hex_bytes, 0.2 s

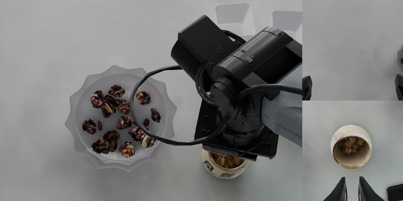R 114 649 154, 5 100 -6, 97 -6 -23, 17. L -315 466 213, 0 89 46, 100 1 0, 98. Camera 772, 0 95 32, 100 0 0

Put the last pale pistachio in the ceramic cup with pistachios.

79A8197B1819806805D48800800800800800800000
